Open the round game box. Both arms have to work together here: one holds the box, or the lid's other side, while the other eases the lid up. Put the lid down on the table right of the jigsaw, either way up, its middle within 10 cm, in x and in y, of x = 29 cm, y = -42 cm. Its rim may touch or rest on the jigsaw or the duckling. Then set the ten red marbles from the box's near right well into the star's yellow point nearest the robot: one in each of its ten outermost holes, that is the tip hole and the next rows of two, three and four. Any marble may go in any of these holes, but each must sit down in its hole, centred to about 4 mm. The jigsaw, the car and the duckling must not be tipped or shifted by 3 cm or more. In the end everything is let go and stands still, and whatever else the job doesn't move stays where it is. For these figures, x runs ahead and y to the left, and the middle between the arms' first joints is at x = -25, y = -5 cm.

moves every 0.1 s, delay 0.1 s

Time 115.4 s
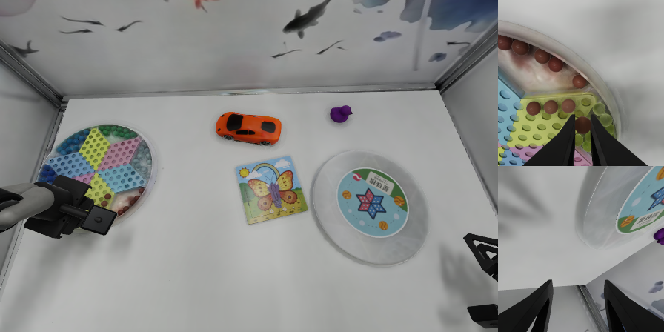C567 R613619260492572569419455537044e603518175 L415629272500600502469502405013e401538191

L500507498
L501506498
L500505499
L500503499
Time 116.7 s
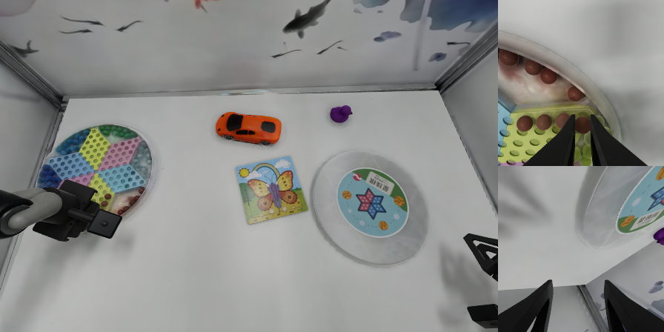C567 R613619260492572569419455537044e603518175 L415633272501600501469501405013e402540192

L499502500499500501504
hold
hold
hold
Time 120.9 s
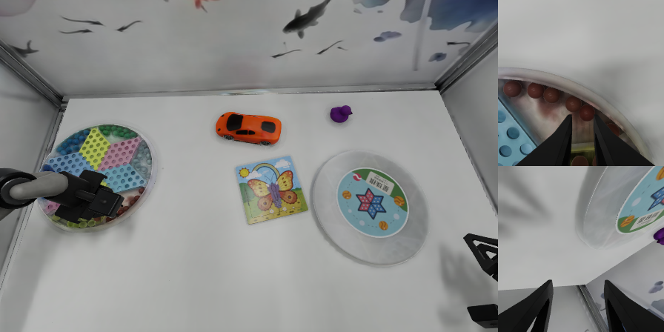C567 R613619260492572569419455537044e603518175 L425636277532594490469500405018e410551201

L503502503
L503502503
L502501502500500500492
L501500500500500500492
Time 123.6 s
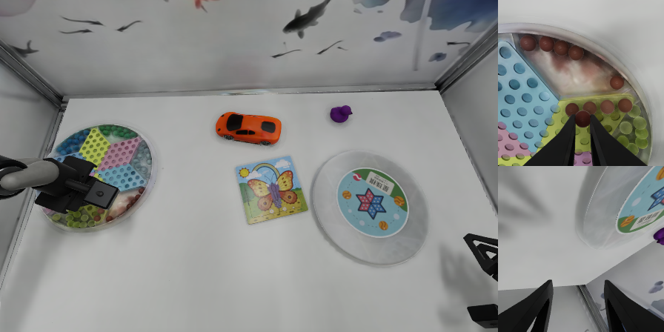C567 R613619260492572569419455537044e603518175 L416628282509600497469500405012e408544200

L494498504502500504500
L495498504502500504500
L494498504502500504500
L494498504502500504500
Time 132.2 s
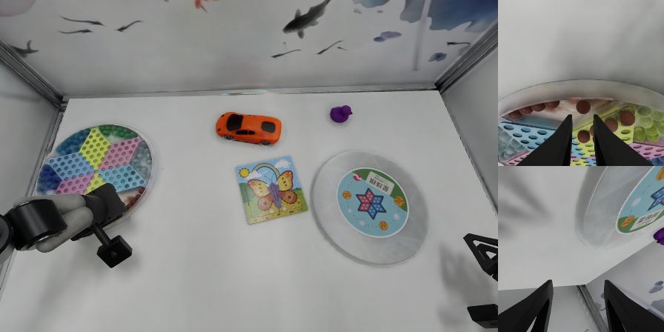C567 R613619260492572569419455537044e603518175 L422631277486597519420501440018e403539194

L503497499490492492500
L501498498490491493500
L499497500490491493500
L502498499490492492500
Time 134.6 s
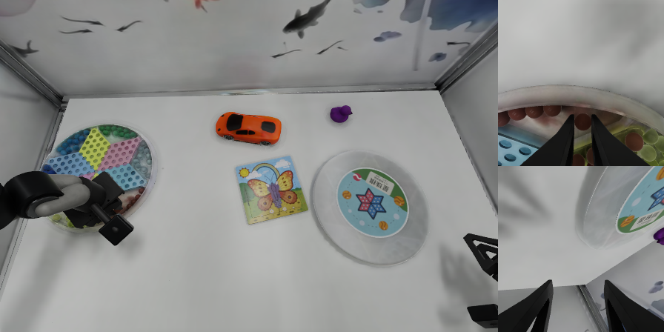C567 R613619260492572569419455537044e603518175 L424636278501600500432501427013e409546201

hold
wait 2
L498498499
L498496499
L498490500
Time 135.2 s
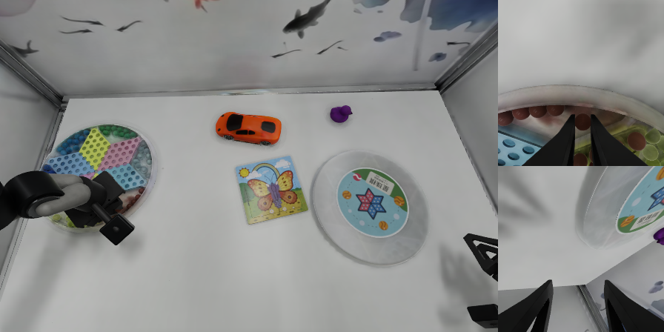C567 R613619260492572569419455537044e603518175 L423636278500600501432501427013e409545201

L498486500
L499482500
L499481501
L498486500
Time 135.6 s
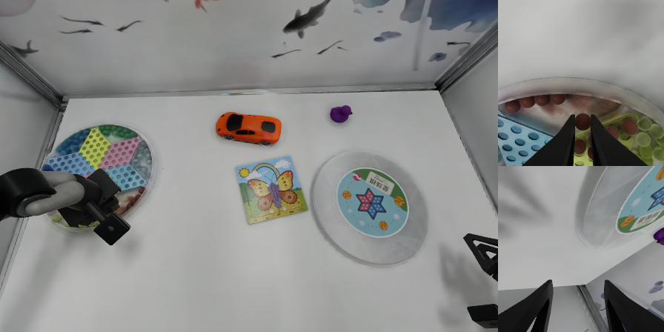C567 R613619260492572569419455537044e603518175 L423631278501600501432501427013e407543199

L493491501499493500500
L489495501499486500500
L490497501500489500500
L491498499500490500500
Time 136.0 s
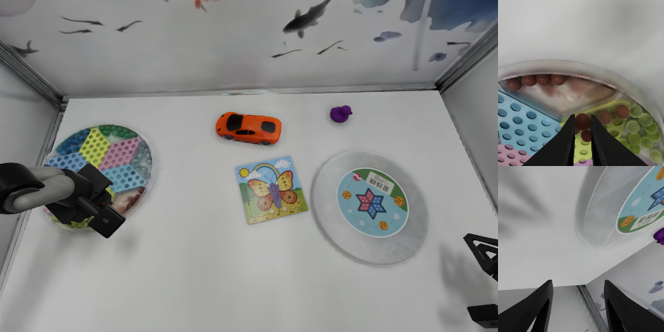C567 R613619260492572569419455537044e603518175 L420628279500600501441501419013e406541198

L492498500499488500500
L492498500499488500500
L492499500499489500500
L493499499499490500500
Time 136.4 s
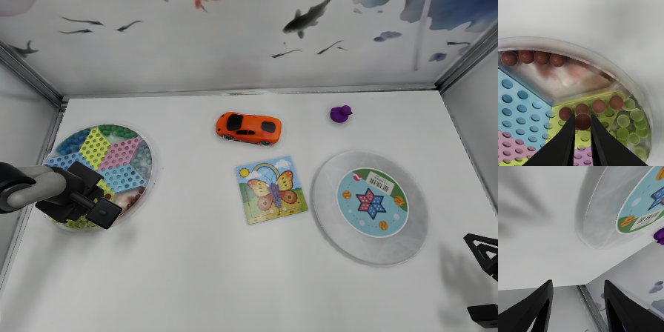C567 R613619260492572569419455537044e603518175 L417628280500600502454502411013e405540198

L493500498499491500500
L494500498499492500500
L495501498499492500500
L496501498499493499500
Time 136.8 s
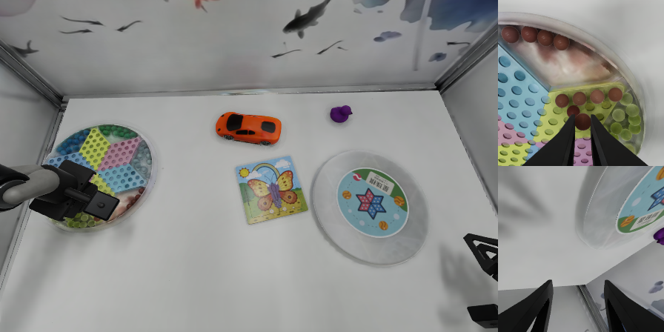C567 R613619260492572569419455537044e603518175 L414627280499600502466502406013e405540197

L496501498499493499500
L494501498499493500500
L494501498499493500500
L497500498499495499500
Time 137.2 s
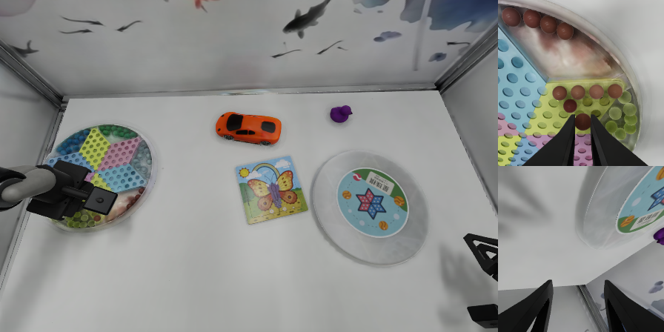C567 R613619260492572569419455537044e603518175 L412627280499600502475502403013e405540197

L499502498
L500504498
L500506498
L500506499
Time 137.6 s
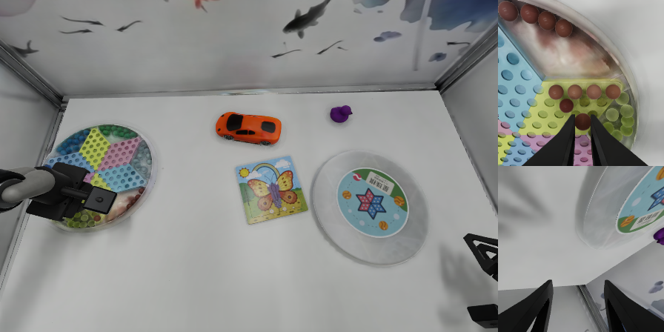C567 R613619260492572569419455537044e603518175 L412629279500600501477501403013e405540197

L501506499
L503505500
L502503501
hold
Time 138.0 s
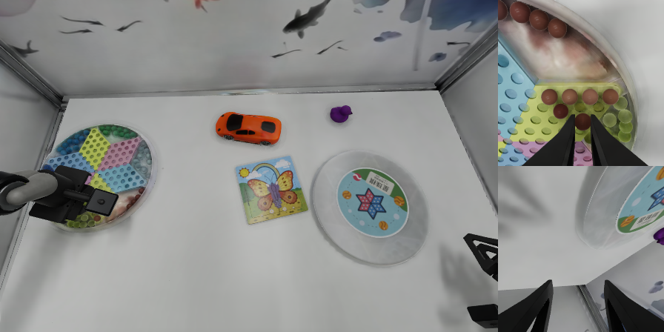C567 R613619260492572569419455537044e603518175 L412631279500600500478500402013e405541197

hold
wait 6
L500502501
L500503501
L501505500
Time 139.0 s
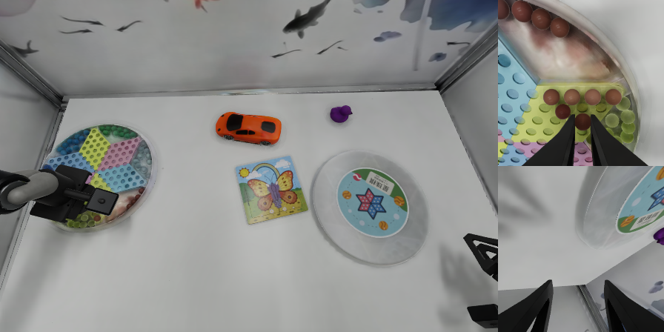C567 R613619260492572569419455537044e603518175 L412631279500600500478500403013e405542197

L501505500
L501505500
L500503500
L501502500500500500504
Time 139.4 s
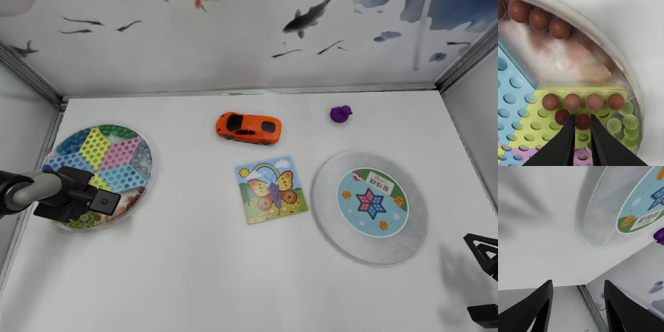C567 R613619260492572569419455537044e603518175 L412633279500600500478500403013e406543198

hold
hold
hold
hold
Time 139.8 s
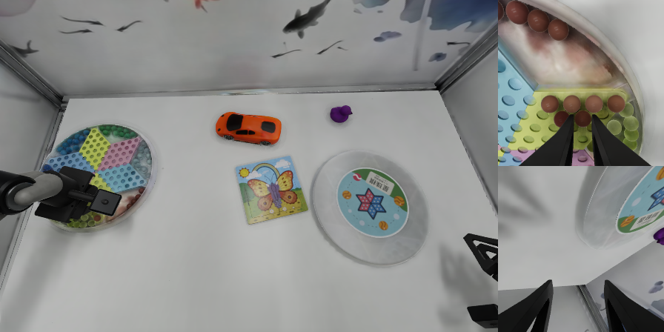C567 R613619260492572569419455537044e603518175 L412633279500600500477500403015e406543198

hold
L499498499
L498496498
L498492498
L499488499
L503490500501505503508
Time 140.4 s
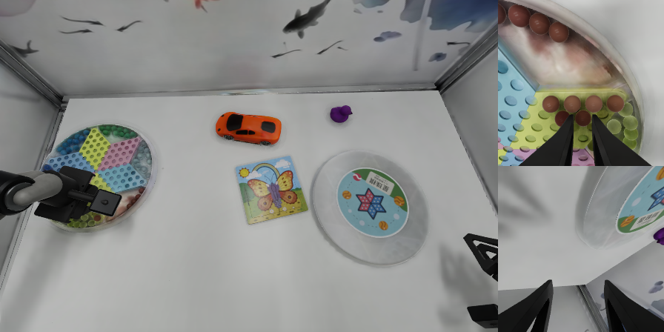C567 R613619260492572569419455537044e603518175 L413631280501600501477501403015e406542197

L508493500502511505508
L509497499502511504505
L511497499503511504496
L510495500503513506495
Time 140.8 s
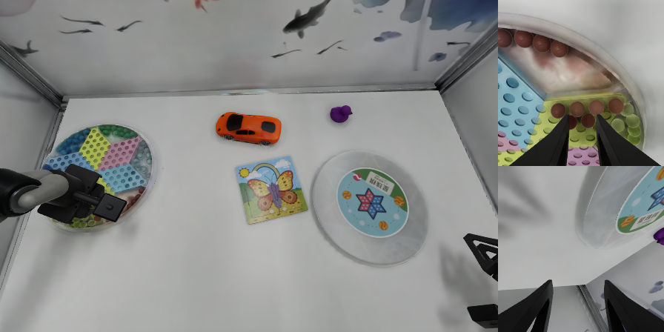C567 R613619260492572569419455537044e603518175 L416630280496600503466502406022e405541197

L510496500502512504500
L509496501503511504500
L510497501503511504500
L512497499502512504500
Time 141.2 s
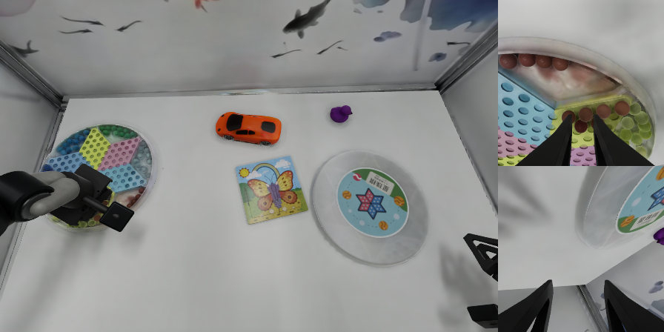C567 R613619260492572569419455537044e603518175 L420629280491599508451503413018e405540197

L509497501502510504500
L510497501503510504500
L508498500502509503500
L509498499502509503500
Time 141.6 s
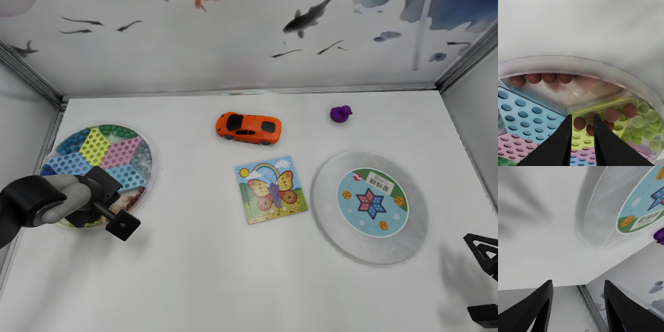C567 R613619260492572569419455537044e603518175 L423629280486598513440502420018e405539197

L504497500501505502500
L505498500501505502500
L504498500501505502500
L506499500501506502500
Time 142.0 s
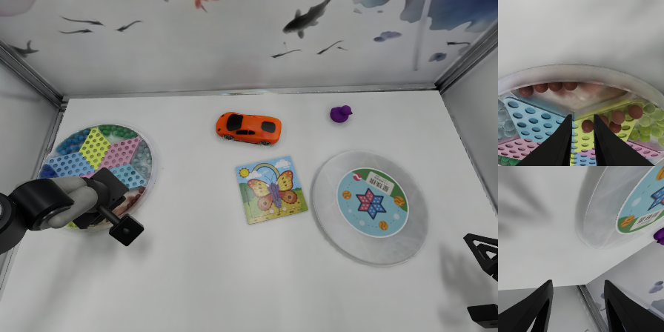C567 R613619260492572569419455537044e603518175 L425629280484597516433501426018e405539197

L508499500501506502500
L507498500501506502500
L507498500501506502500
L505498500501505501500
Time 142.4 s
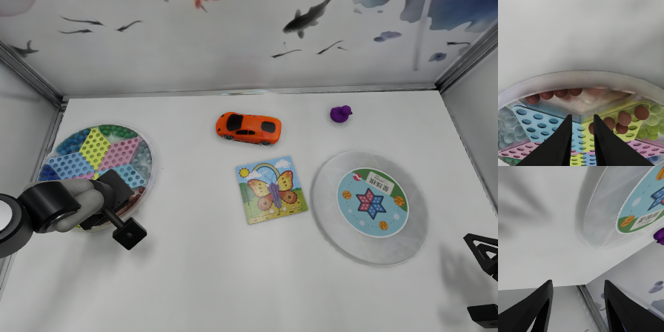C567 R613619260492572569419455537044e603518175 L427629280483597518428500431018e406539197

L504500500501503501500
L502502499
L501504499
L501505499
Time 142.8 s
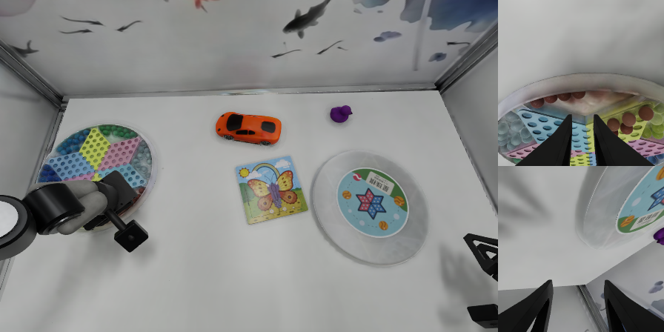C567 R613619260492572569419455537044e603518175 L428630281483596520426500433018e406539197

L500505499
L499506499
L498505499
L499503499
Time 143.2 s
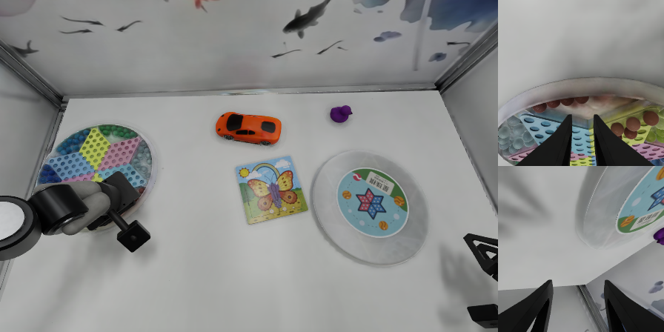C567 R613619260492572569419455537044e603518175 L429631281483596520425500433018e406540198

hold
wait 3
L499504498
L500507497
L500508497
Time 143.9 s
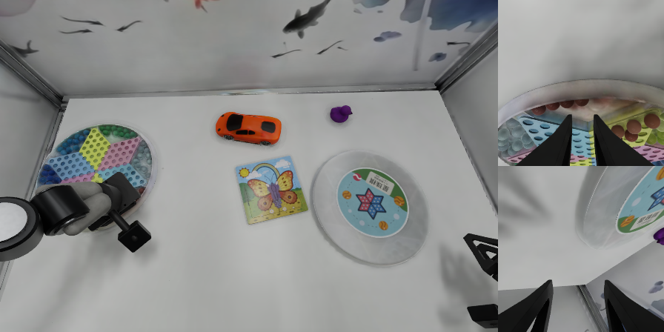C567 R613619260492572569419455537044e603518175 L428632281482596520426500433018e406540198

L501507498
L500504499
L498502498
L496502498
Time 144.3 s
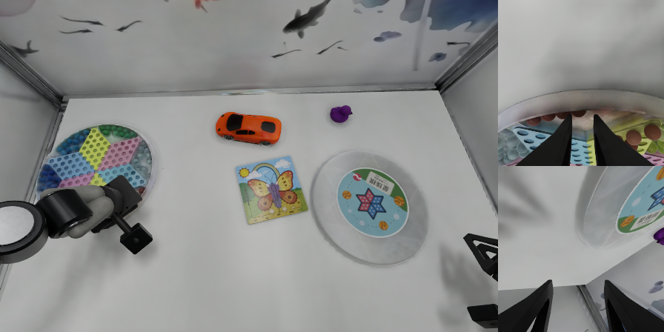C567 R613619260492572569419455537044e603518175 L429634280483596520425501433018e407541198

L496502497
L494502496
L491501495
L490501495
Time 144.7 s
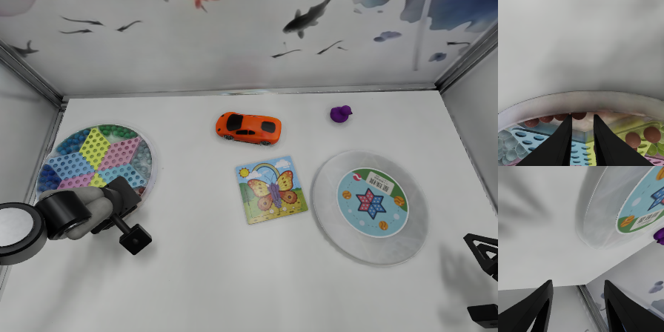C567 R613619260492572569419455537044e603518175 L427635280483596520426501433018e406541197

L491501494
L495495495
L497489496
L500484498
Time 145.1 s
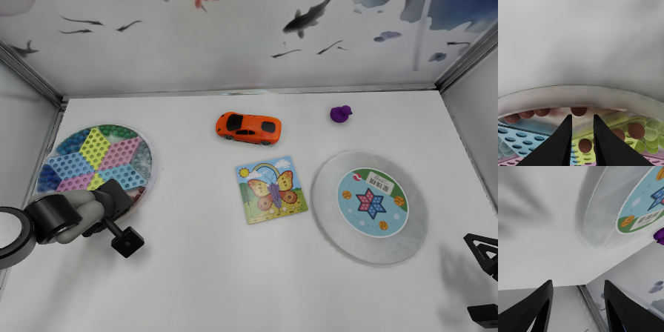C567 R613619260492572569419455537044e603518175 L424634278483596520426501433018e405540196

L500486500
L501492500494500495500
L503497498487500490500
L502497502486500489500
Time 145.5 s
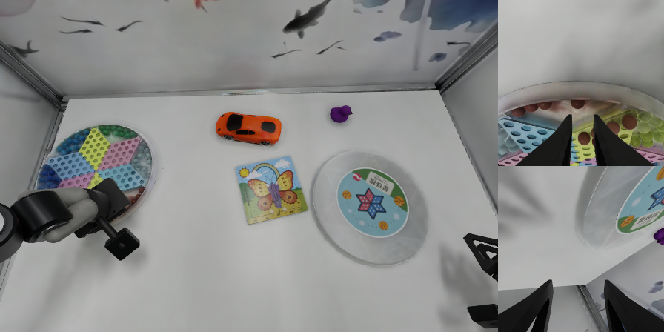C567 R613619260492572569419455537044e603518175 L424631277489599512426500433018e406539197

L509497503486501488500
L510501501491501492500
L507502501498500497500
L505503500
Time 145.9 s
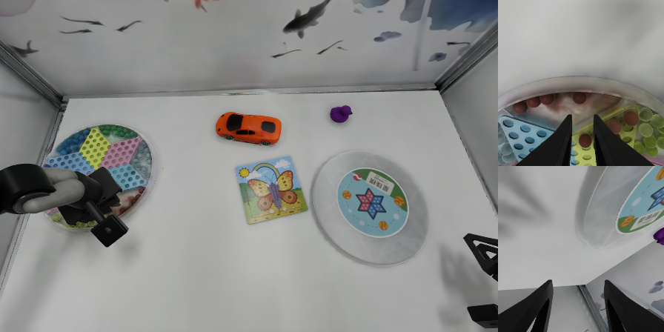C567 R613619260492572569419455537044e603518175 L425630278499600501426500433018e409541201

L502505499
L502505499
L502505500
L501503500
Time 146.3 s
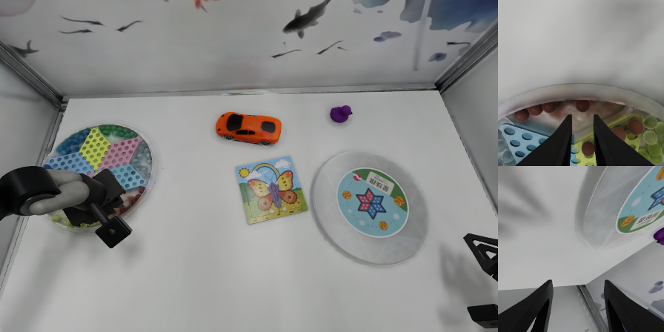C567 R613619260492572569419455537044e603518175 L426632278500600501426500433018e409542201

hold
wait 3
L501501500
L502503501
L501507500
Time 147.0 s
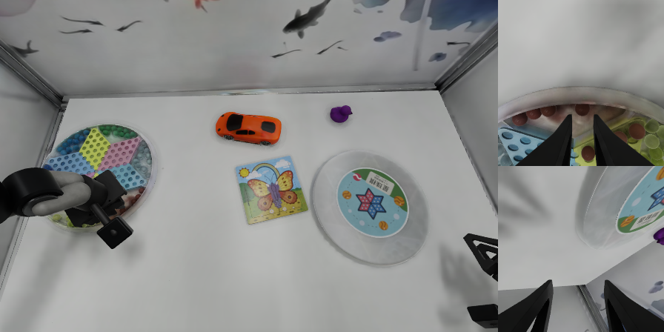C567 R613619260492572569419455537044e603518175 L426633278499600501426500433018e409543202

L501509500
L500508500
L501505500
L502502500500501499492
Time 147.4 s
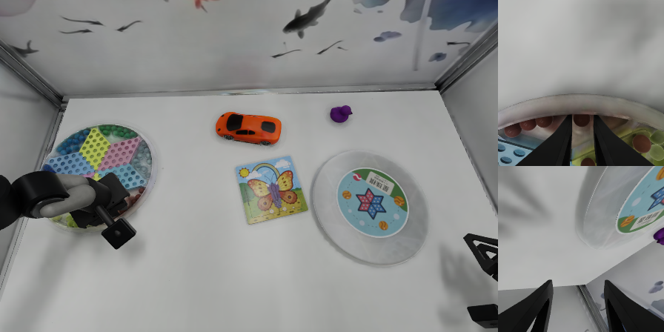C567 R613619260492572569419455537044e603518175 L426637278499600500426500433018e410544202

L501500501500501499492
hold
hold
hold
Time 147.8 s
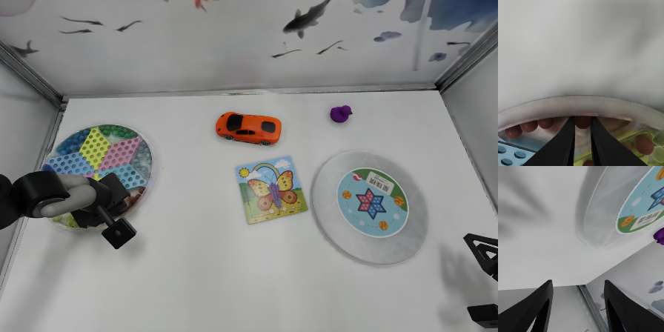C567 R613619260492572569419455537044e603518175 L426637278500600500426500433013e410545202

hold
L499498500
L497496500
L497491500
L499485500
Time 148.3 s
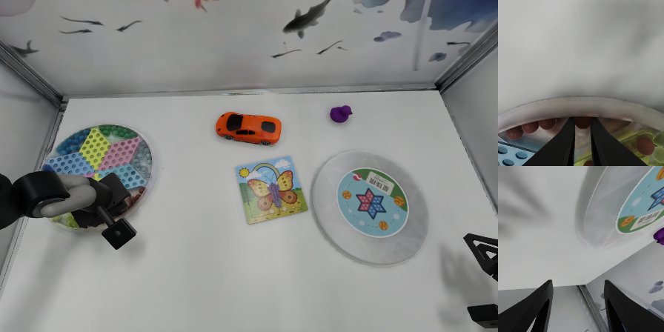C567 R613619260492572569419455537044e603518175 L426636278500600500425501434013e410544202

L498482501
L497480502
L497486500
L492491498499493501500
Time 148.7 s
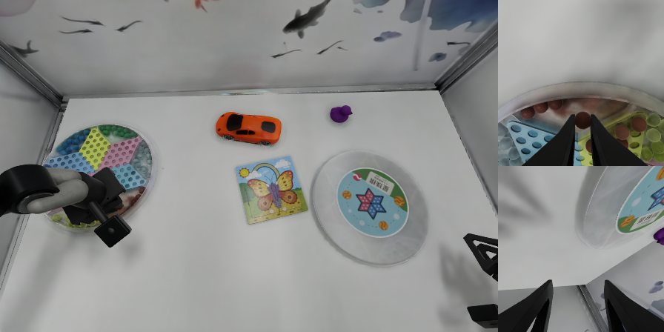C567 R613619260492572569419455537044e603518175 L426631278501600501425502434013e409542201

L485495497499487501500
L483497497499487501500
L483497497500488501500
L486497497500487501500
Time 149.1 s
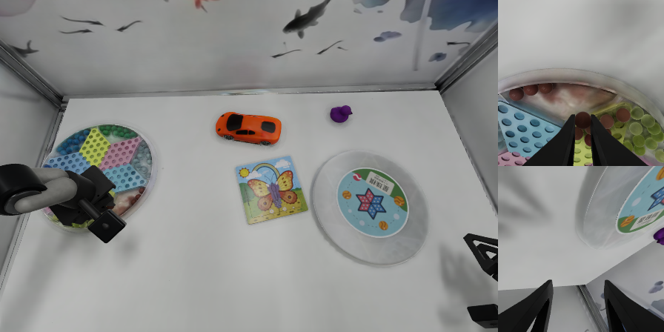C567 R613619260492572569419455537044e603518175 L422628278501600501437502423013e407539199

L486498496499487501500
L485499496499488500500
L487499496499490500500
L488500496499490500500
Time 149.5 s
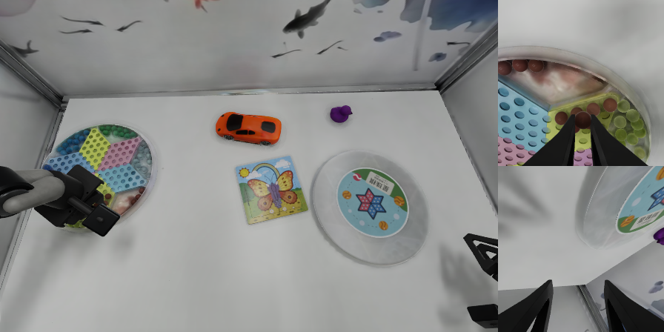C567 R613619260492572569419455537044e603518175 L417628278500600502449502414013e405538197

L491500496499491500500
L493501496499494501500
L493501496499495501500
L493501496499494500500
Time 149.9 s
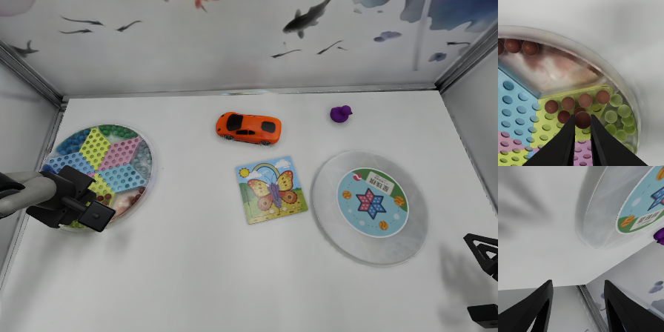C567 R613619260492572569419455537044e603518175 L415627277500600502457502410013e404537196

L492501496499493500500
L492501496499493500500
L494501496499494500500
L494501496499494500500
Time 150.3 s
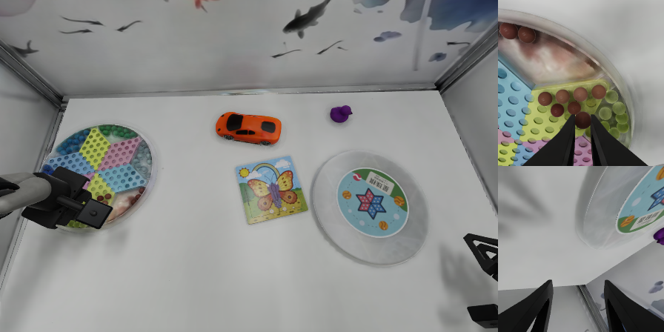C567 R613619260492572569419455537044e603518175 L412628277500600502465502407013e404537195

L494501496499494500500
L496501496499496500500
L498503497
L499505497
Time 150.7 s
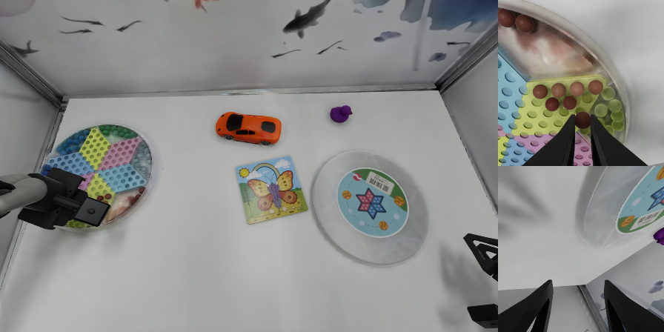C567 R613619260492572569419455537044e603518175 L411628276500600501469501405013e403537195

L499506497
L498506498
L498506499
L500506500
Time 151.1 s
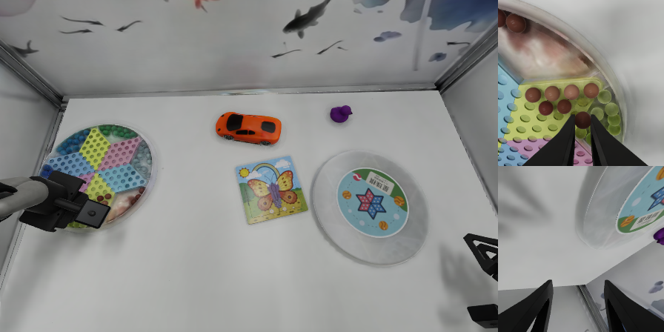C567 R613619260492572569419455537044e603518175 L410630275500600500470501405013e403538195

L500504500
L500502499
hold
hold
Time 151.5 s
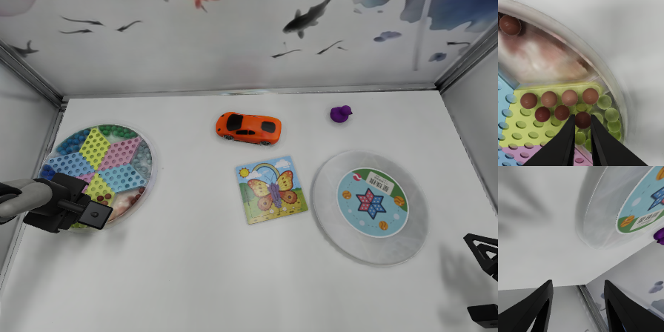C567 R613619260492572569419455537044e603518175 L411631275500600500470500405013e404539195

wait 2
L500501500
L501502501
L500504501
L501506500
L501506499
L501505499
L500503500500500500504
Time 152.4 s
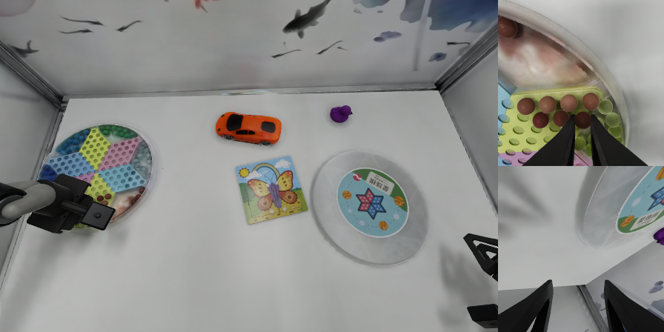C567 R613619260492572569419455537044e603518175 L411633275500600500470500405013e404539195

L500502500
hold
hold
hold
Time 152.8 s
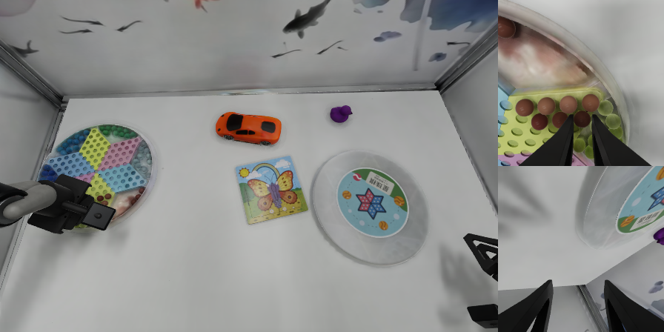C567 R613619260492572569419455537044e603518175 L411633275500600500470500405015e404539195

hold
L499498499
L498496499
L498492499
L499488499
L504489501501503502508
L510492504502505504508
